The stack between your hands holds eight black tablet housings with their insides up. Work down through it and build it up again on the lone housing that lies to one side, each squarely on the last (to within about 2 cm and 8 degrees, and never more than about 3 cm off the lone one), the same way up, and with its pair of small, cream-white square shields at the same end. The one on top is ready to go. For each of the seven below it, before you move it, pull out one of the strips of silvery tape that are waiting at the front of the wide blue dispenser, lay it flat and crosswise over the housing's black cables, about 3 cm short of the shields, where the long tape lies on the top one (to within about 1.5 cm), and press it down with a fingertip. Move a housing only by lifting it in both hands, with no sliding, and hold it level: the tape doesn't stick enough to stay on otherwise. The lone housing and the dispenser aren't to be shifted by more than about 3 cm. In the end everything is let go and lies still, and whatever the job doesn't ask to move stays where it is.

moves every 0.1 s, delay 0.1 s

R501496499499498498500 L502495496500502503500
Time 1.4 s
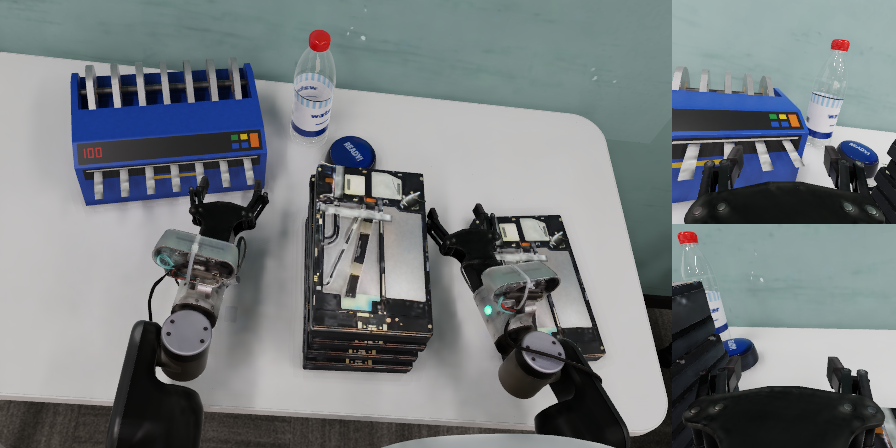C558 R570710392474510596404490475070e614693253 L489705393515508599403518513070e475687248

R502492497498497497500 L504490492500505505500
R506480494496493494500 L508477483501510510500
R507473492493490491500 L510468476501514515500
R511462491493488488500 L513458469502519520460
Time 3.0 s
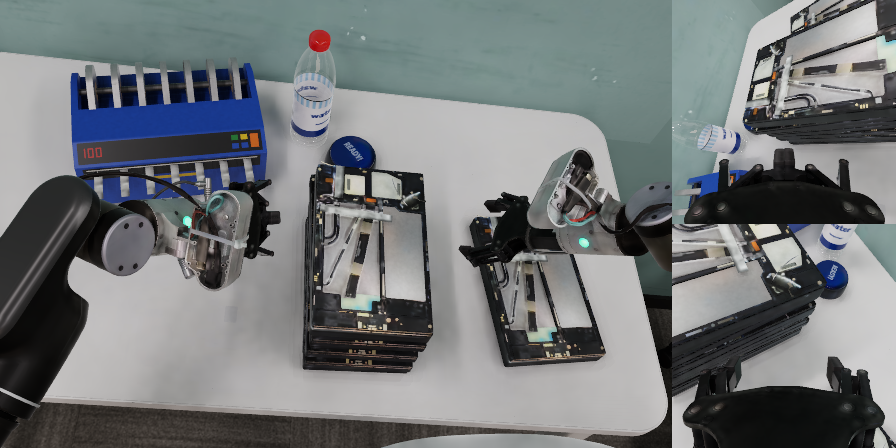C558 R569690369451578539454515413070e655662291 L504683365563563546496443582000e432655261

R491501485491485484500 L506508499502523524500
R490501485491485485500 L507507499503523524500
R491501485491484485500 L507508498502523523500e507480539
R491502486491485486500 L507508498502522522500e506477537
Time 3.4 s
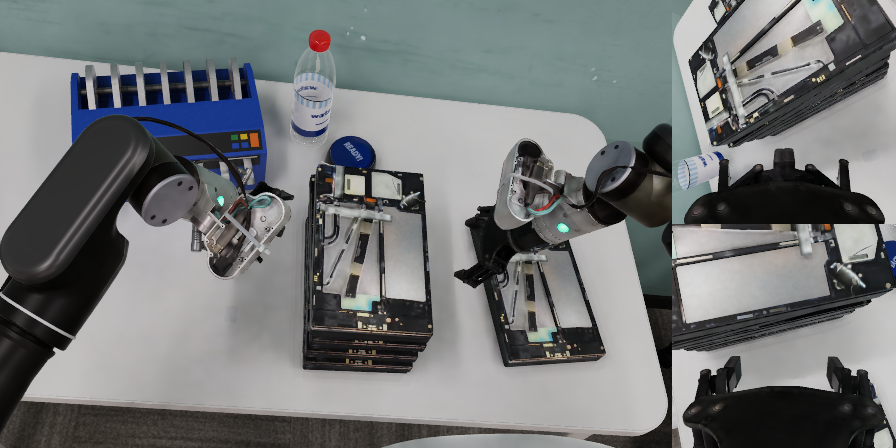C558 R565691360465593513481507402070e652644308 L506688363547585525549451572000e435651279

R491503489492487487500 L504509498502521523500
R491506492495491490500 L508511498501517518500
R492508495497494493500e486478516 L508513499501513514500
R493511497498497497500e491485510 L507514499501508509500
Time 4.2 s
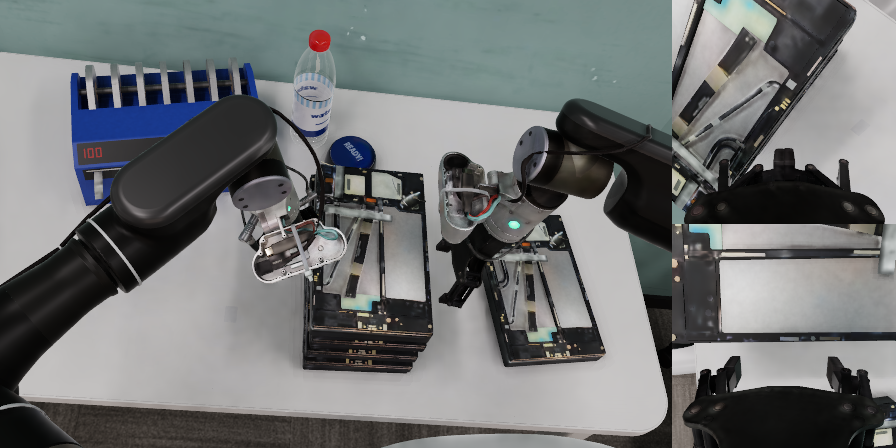C558 R559697355479598501497500400070e644632319 L511697361524596516579471553000e439641294

Re499493502
hold
hold
hold
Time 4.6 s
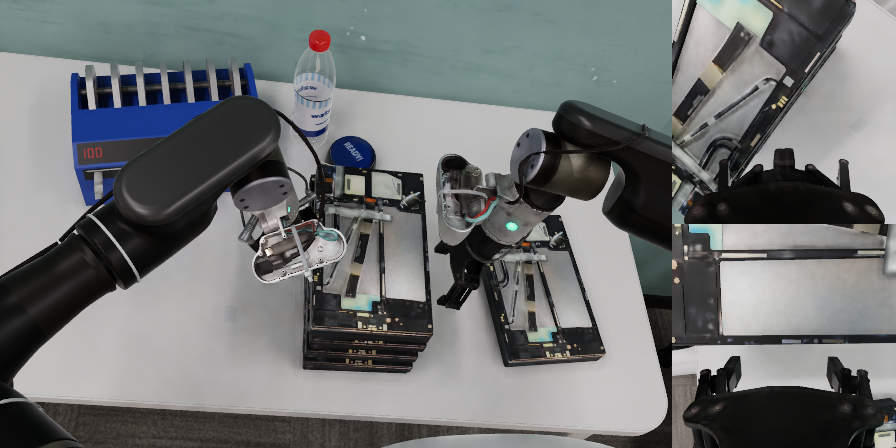C558 R559697355479598501497500400070e644631320 L511698362524596516580472553000e439639295

hold
hold
R499500500 L502500500
R498500500 L503500500
R495500501 L506500499e499488504
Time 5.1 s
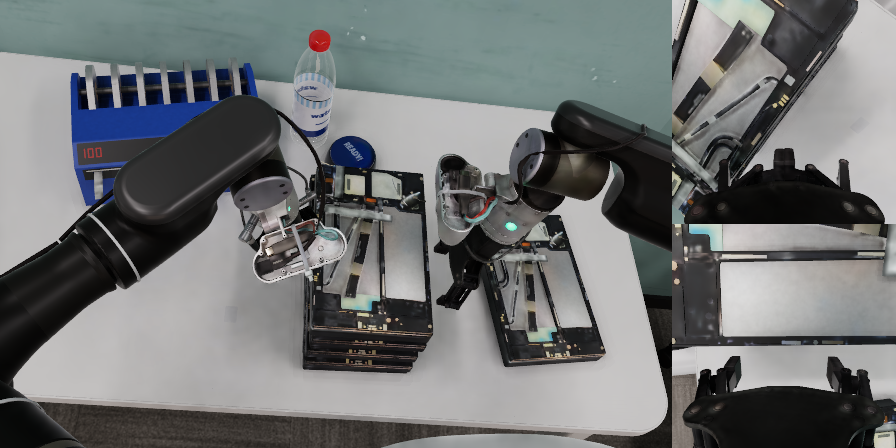C558 R559697355479598501497500400070e643631320 L511698362524596516579471554000e439638295

R493500501e493492505 L507499499e499484506
R491499501e492491506 L506498500
R493498503 L510497500
R492497501 L511497499e502487507
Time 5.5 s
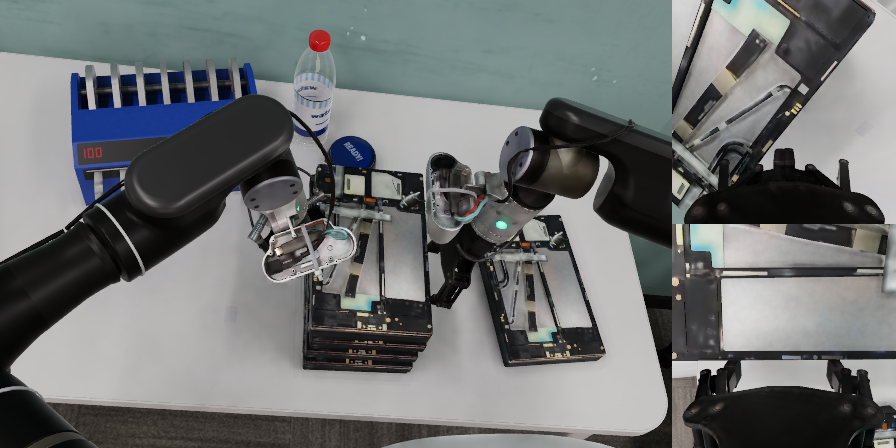C558 R556697355479598500497500400070e641629322 L513697362523596516579472554000e439634297

R492496501 L510495498e500483506
R492492501 L510491497
R493488500 L512488496500503497500
R498485500501498501500e500482501 L517486496500503496500
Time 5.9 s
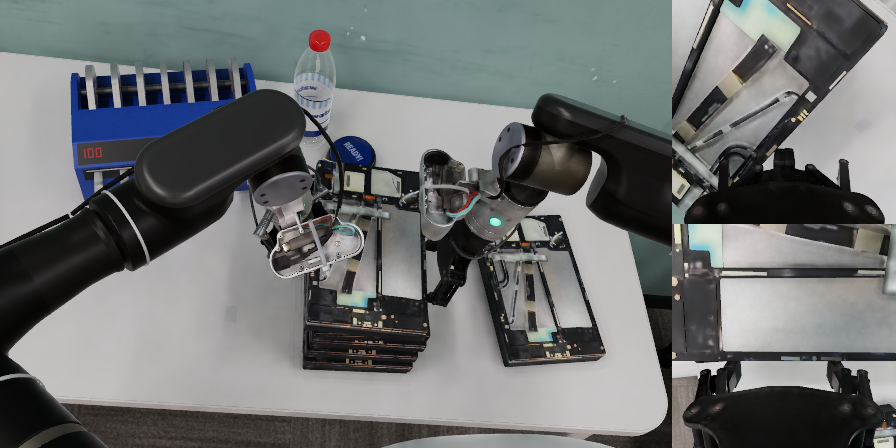C558 R555696356480598500495499400070e640627322 L513696363521596517579473555000e440629299

R502483501e503479499 L522484496501502496500e503482507
R514484503501497500500 L533485497502501496500e509480513
R522487503501497501500 L541487496502502496500
R534492503501496501500 L553491496502502494500
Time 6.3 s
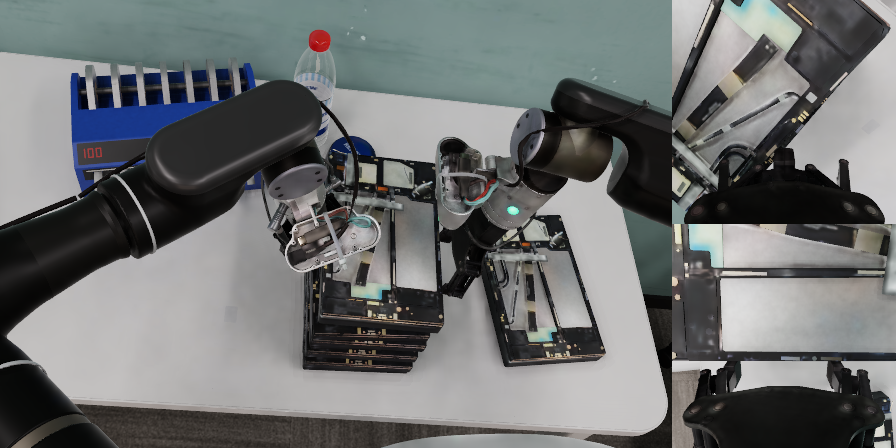C558 R562691357481598500497499400070e645621319 L520691364522596519578471556000e443625303

R542495504501496501500 L561494496503501493500
R546497504500496501500 L566496497503501492500e530498523
R546498503500496501500e525486474 L566498496503501492500e532497522
R546497504500496502500e523487474 L566496497503501493500
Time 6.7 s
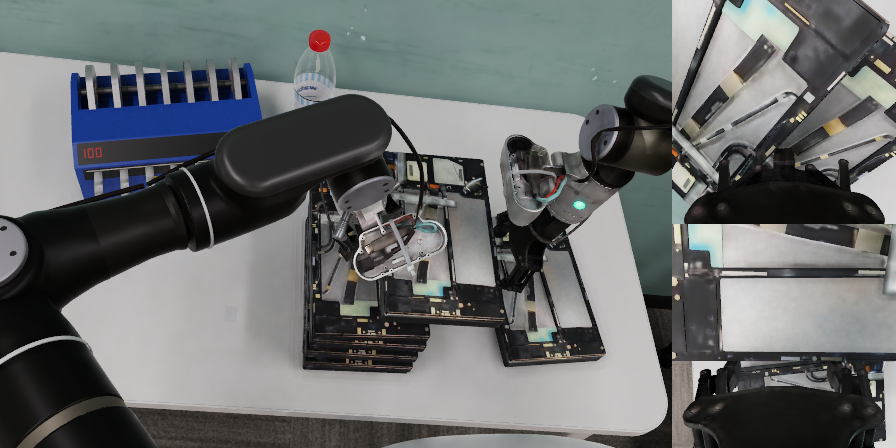C558 R580691360481598500501500400070e655617312 L538691365527593523574464557000e451625310

R547497504500496502500 L567495497503501493500
R547497504500496501500 L567496497504500492500
R546498503499497501500 L566497497504500492500
R544499503500497502500 L564498496503501493500
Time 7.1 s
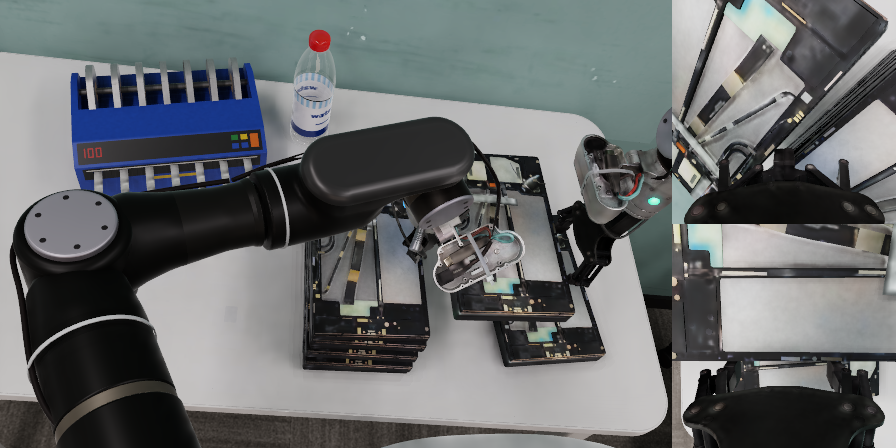C558 R602692363481598499505500400070e663615301 L560691367532590529570457557000e465627317

R543500503500496502500 L563498497503500493500
R535507502499497502500e506497489 L555505496503500494500
R527514501499497502500e503496494 L546512496503501494500
R516523499499498502500 L534522495501501495500
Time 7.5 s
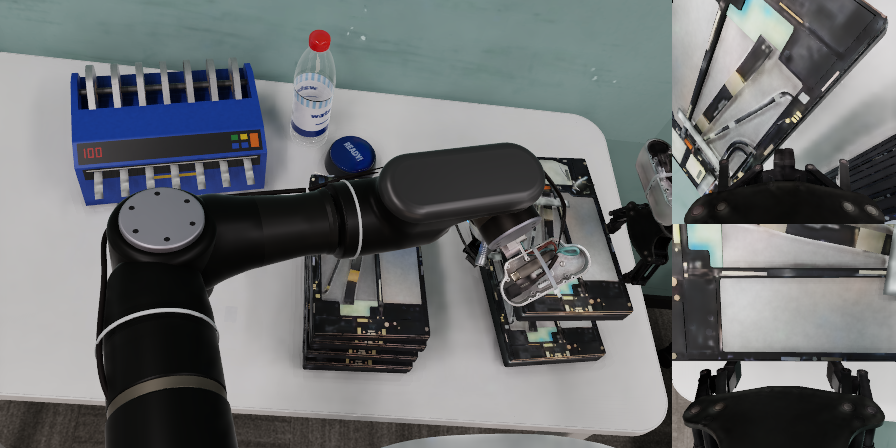C558 R622695366482598499508500400070e667615295 L580694368536587534565450557000e480631321

R507529498 L526528495501501496500
R498531497 L517529494
R493529497499498502500 L511527493
R491519498500498502500 L509518494
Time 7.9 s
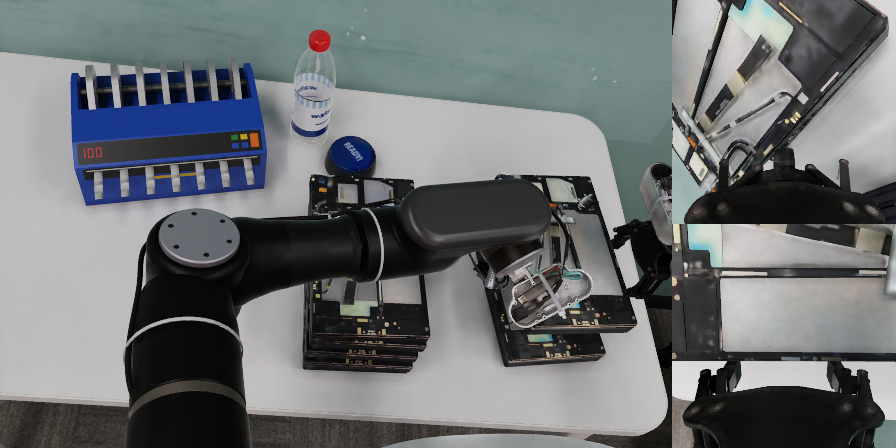C558 R628706366482598499508500400070e667617295 L586706369538585536564448557000e485637320

R491512497 L509511494
R491505498 L510503495
R491501498e497496504 L510498495
R491498499e498495504 L510496495
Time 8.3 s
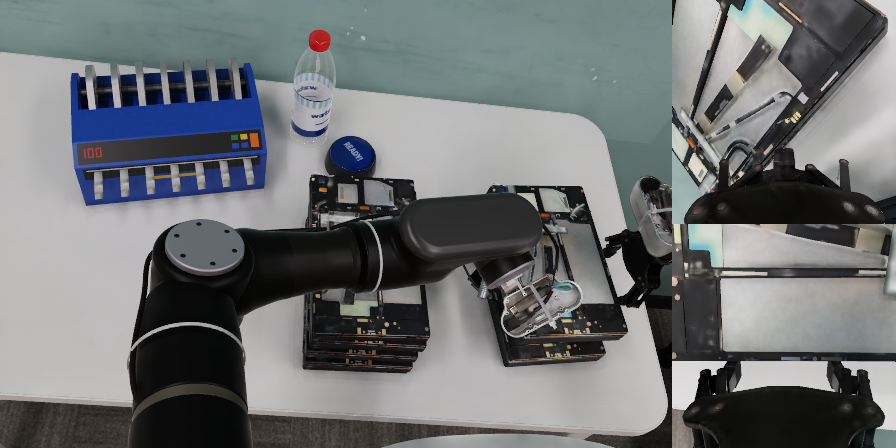C558 R627712366481598499508500400070e667618296 L586711368538586536564448557000e486639320

R491497499 L510496495
R491497499 L509495496
R491497499 L509495496
R491497499 L509496495
R491498499 L509496495
R491498499 L509495496
R491498499 L509495496
R491498499 L509496495
R491498499 L509496495
R491498499 L509495496
R491502499499498502500 L510500495
R492506499499498502500 L510505495
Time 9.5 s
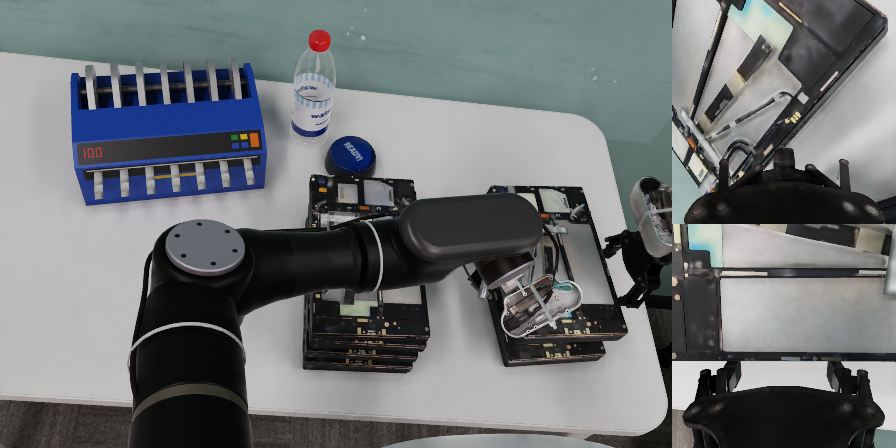C558 R628712366482598499508500400070e666617297 L586711368538585536564448557000e486640320

R493517498499497502500 L512515494500501498500
R494524498500497502500 L513521493500500498500
R494524497499497502500 L512521492
R493521497499497502500 L511518493499500498500
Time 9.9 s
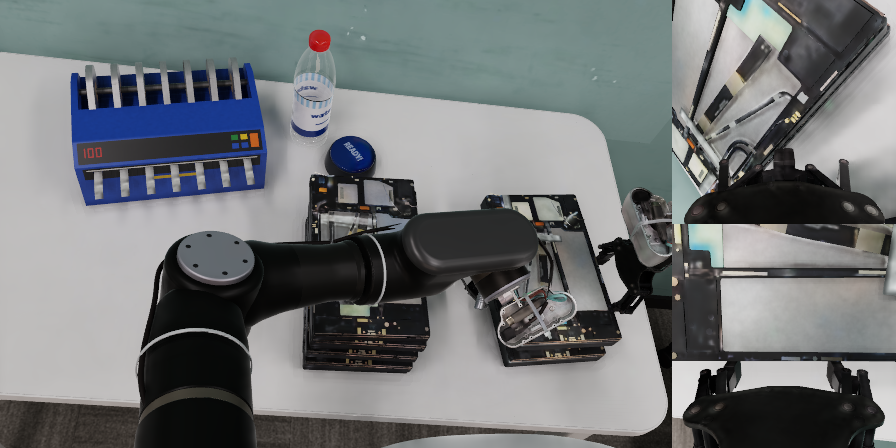C558 R629720366482598498511500401070e665619299 L587720368537585536563448558000e489643318

R492514498 L510512494
R492509497 L510507495
R494504499 L507502496
R497501499 L505500496
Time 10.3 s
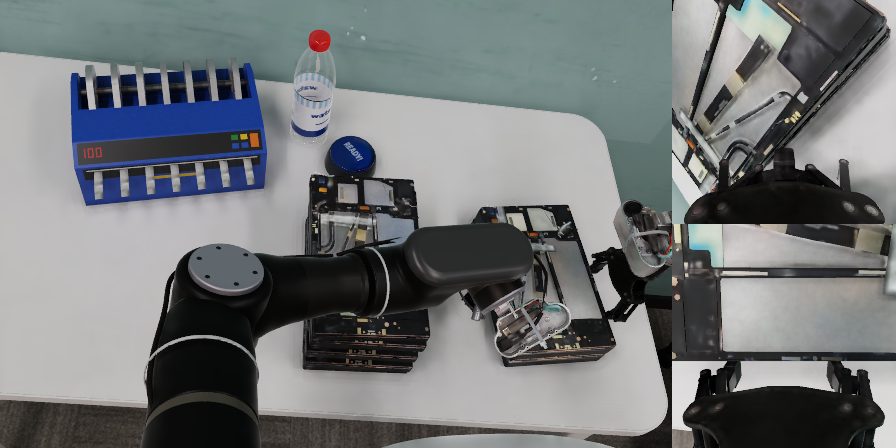C558 R629724366481598498512500401070e664621301 L587724367537586536562449559000e490646317

R502501499 L501501495
R507500500 L497502495e492507496
R508500500 L495502495e492507496
R509501500 L495502495
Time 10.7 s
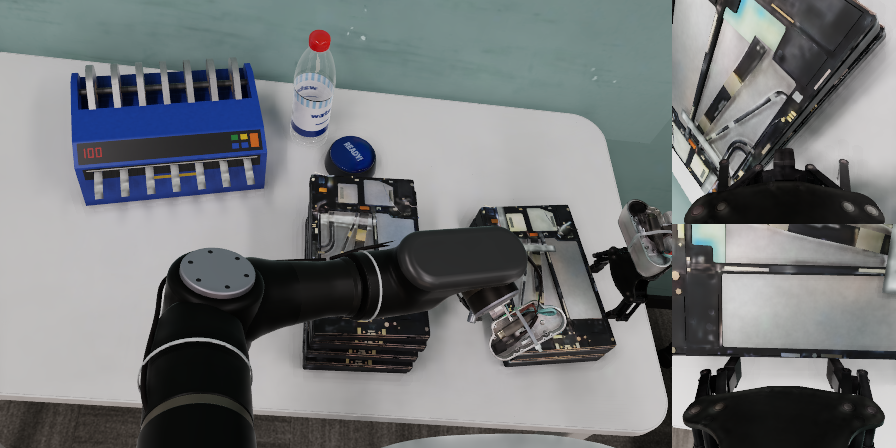C558 R630724367480598498513501401069e664621301 L586725367539585536562447558000e488647317

R505501499 L498501496
R503501498 L500501497
R502501498 L501501498
R501501498 L501501498
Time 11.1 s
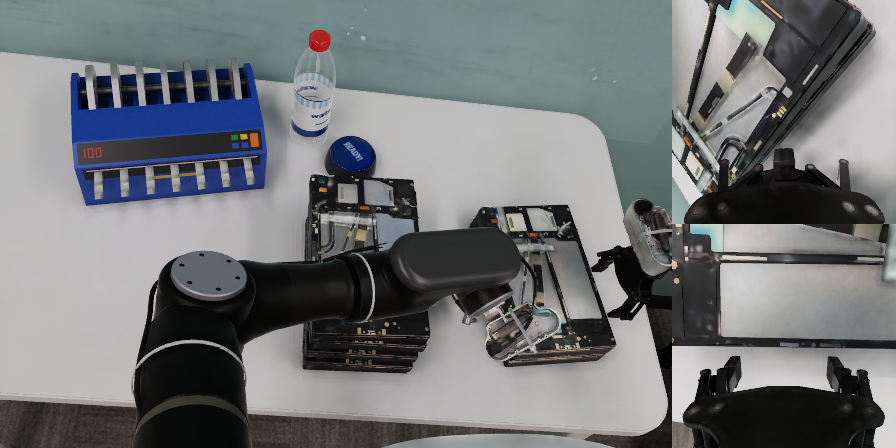C558 R631724367479598498513500401069e665621300 L585725366539585536562447558000e487648317

R501501498 L501501498
R501501498
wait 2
R501497500 L500492499
R500493500 L500484499
R500485501 L499465502
R500478502 L498451503
R499476504 L497440504
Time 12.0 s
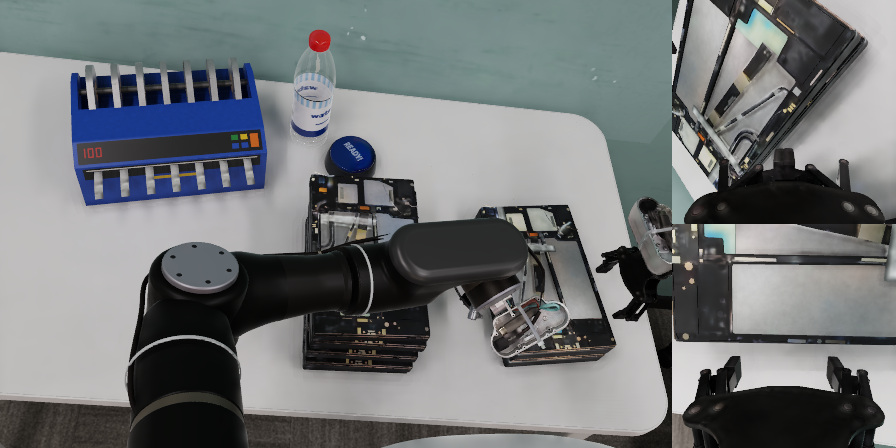C558 R632721365480598496513499401069e665620299 L585717365539586535562448558000e484644318

R498478504 L495437503
R499486503 L481445505503498499530
R500492502 L469455507504496499530
R500496501 L450472508504493499523
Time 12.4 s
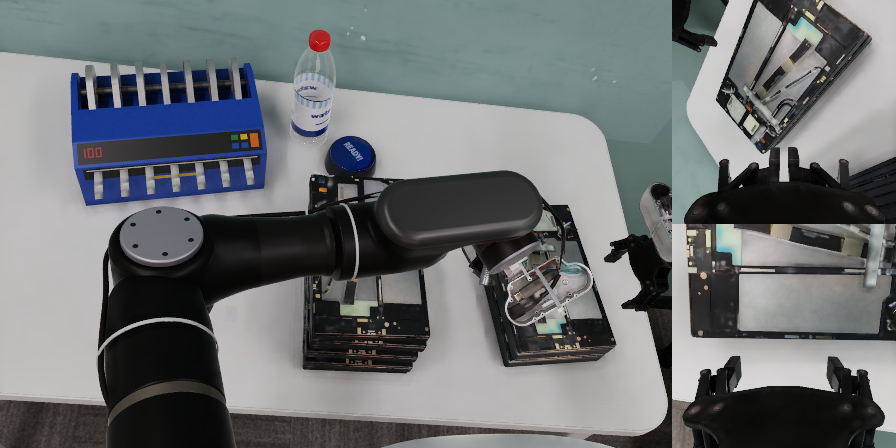C558 R632714366480598497513500401069e666618297 L579694366538585537561447559016e476635319

R499497502 L439481509505491498506
R499498502 L432491509506490498500
R499498502 L432494508506489498500
R499498502 L431498507505487498500
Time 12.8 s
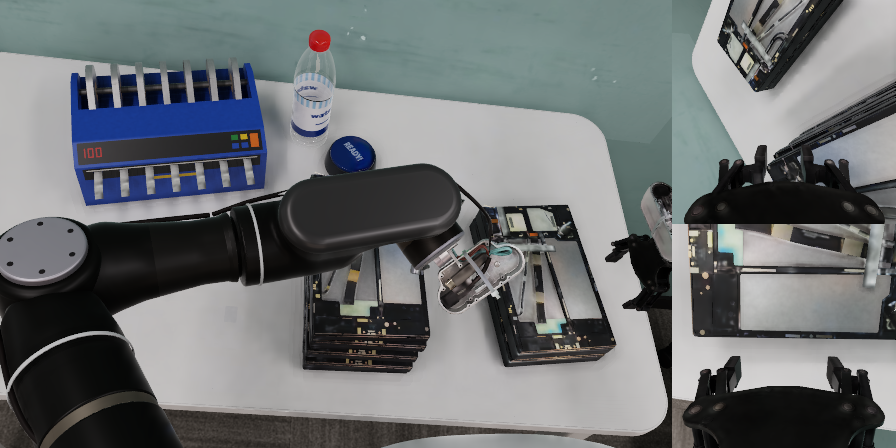C558 R632714366480598497513500401069e667618297 L553687369534580549551440562030e455631311

R499498502 L431498507506487497500
L431499507506487497500e456504457
Re498495502 L430501507506486498500e462503455
Re498495502 L431506506506486498500
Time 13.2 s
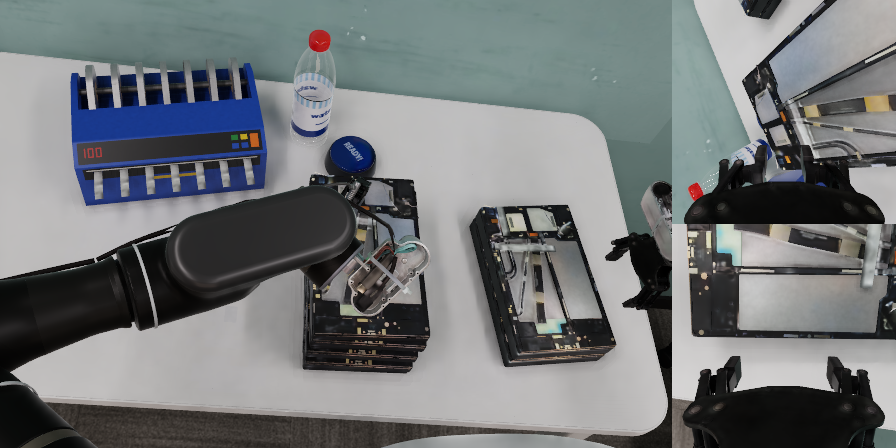C558 R632714366480598497513500401069e667618297 L524686373526574562537433564030e437631295

L432511505506486498500
L432520504506485497500
L433526503506484497500
L432530501506483498500
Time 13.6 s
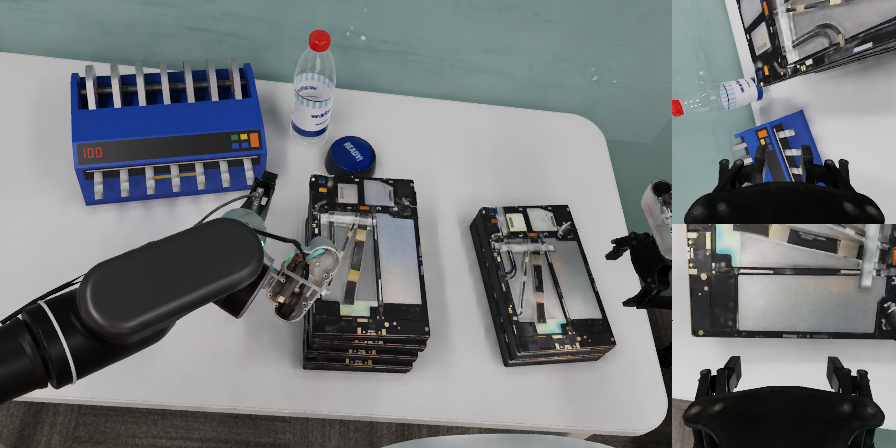C558 R632713366480598497513500401069e666617297 L493692375513564576518424562030e426631276

L431531501506483498500
L431532501505484498500
L430531502506484498500
L433529504506484498500e499510485
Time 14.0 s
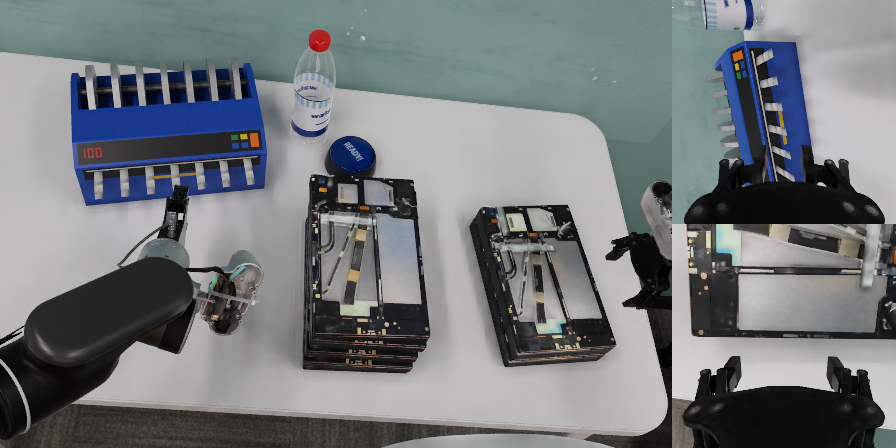C558 R632714366480598497513500401069e666617297 L469702376499557582503418557030e423631267

L436529504505485499500e501513490
L452522508504489499500
L466517511502492500500
L483509511501496500500
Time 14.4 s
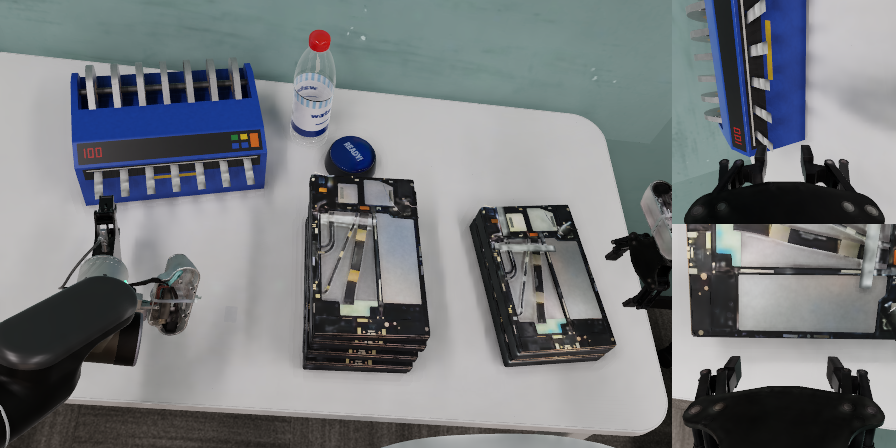C558 R632714366480598497513500401069e666617297 L447711378484551585491414550030e423635264

L493505509
L498501505
L499498503
L499498502
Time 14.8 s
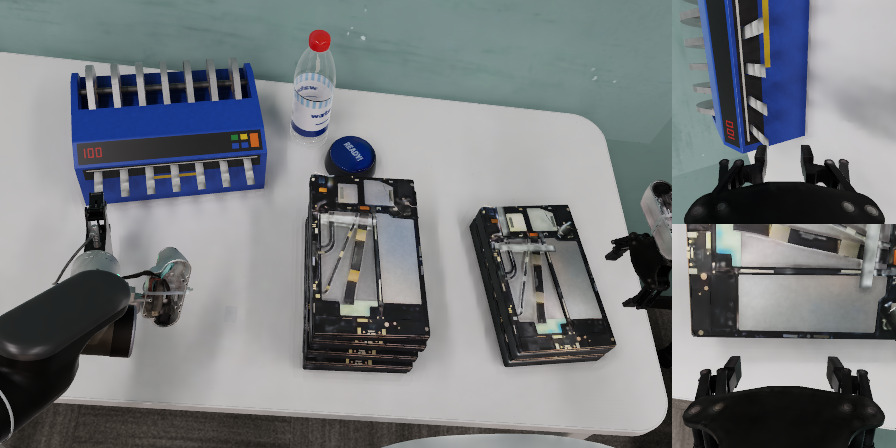C558 R632714366480598497513500401069e666617297 L444714380483551584490414550030e424637265

L499498502
L499498502
L499498502
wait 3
L500500503
L499500506
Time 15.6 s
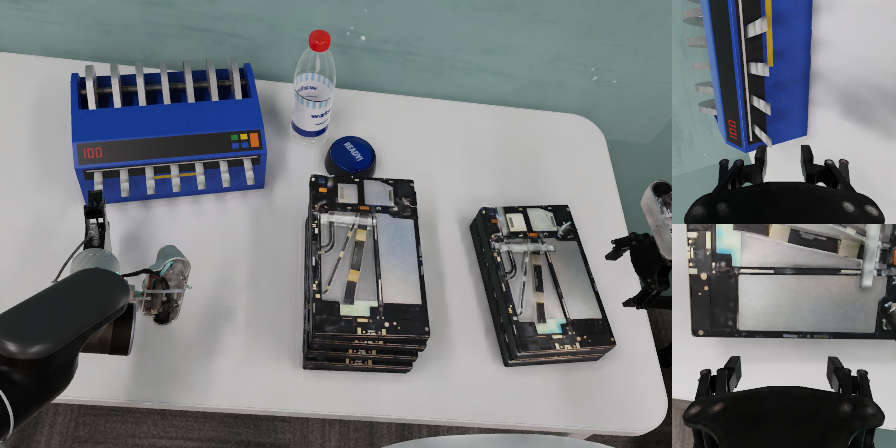C558 R632714366480598497513500401069e666617297 L444713381482550585490414549030e424637266

L498500513
L496499518
L496498519
L496498517
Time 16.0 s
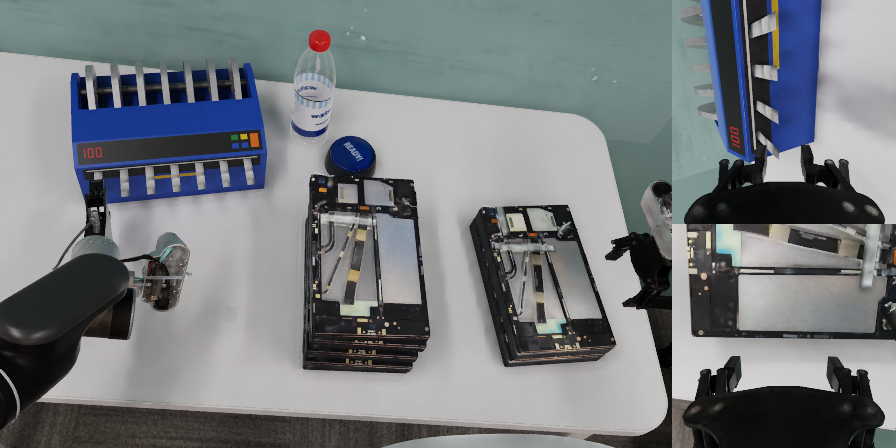C558 R632714366480598497513500401069e666617297 L443713386483551585490414550030e425639268

L498499510501500500471
L498499505501500500471
L499501502500500500483
hold
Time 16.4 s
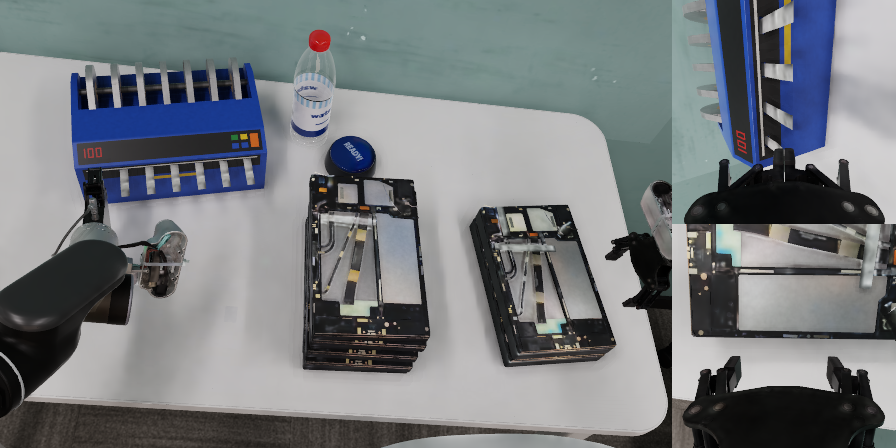C558 R632714366480598497513500401069e666617297 L442713390483550585490413549001e426640270

L500500500
L500500499
L501500494
L502500489
L504501476
